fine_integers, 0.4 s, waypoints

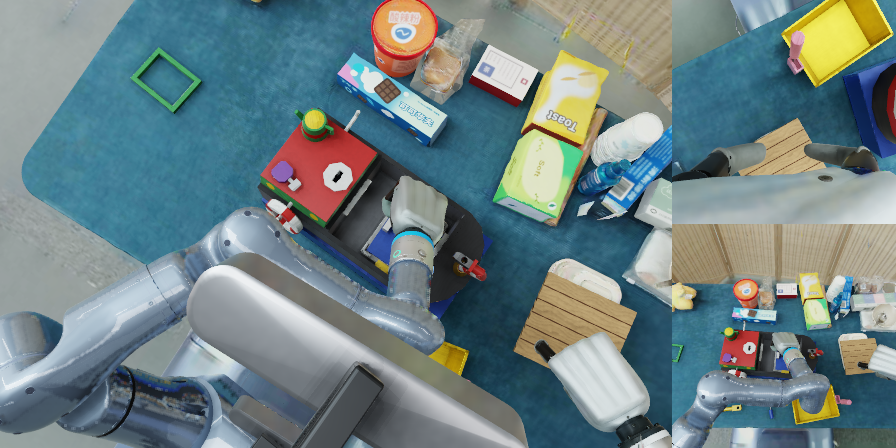R 342 -278 241, -16 6 -98, 35 94 0, 34, tips -15 100 119, -28 131 136, -31 81 85, -49 78 81, -63 79 64. L 402 1 145, -18 -25 -95, 95 20 -23, 10, tips 14 101 111, 35 115 132, 29 80 71, 47 78 67, 63 84 55. Camera 216 14 1083, 14 10 -99, 58 -82 0
34156,-27758,24065,-5324,-29192,-469,3439,-1509,10019,11867,-2816,13114,13566,-3096,8126,8489,-4932,7815,8102,-6296,7937,6416,40206,111,14549,19120,24234,-4914,998,1386,10148,11142,3483,11547,13154,2936,8021,7138,4742,7835,6667,6265,8380,5477

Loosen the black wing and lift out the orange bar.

34235,-27809,24050,-5334,-29193,-466,4100,-1460,10111,11707,-2814,13048,13552,-3096,8126,8489,-4935,7816,8108,-6296,7937,6415,40211,270,18454,19179,24218,-4944,0,1399,10133,11182,3484,11553,13156,2936,8022,7138,4742,7835,6667,6265,8380,5476
